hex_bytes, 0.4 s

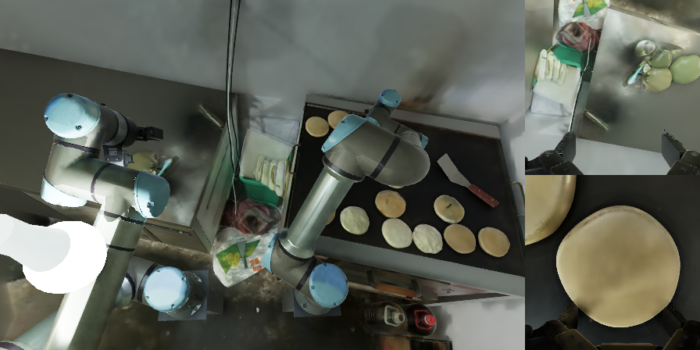R 482 1089 719, 0 100 0, 99 0 -13, 88. L -325 659 452, -2 88 47, -100 0 -5, 88. Camera 1094, 2 89 46, 100 -2 0

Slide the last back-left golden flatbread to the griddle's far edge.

87E80780280280481D000800800800800800800000
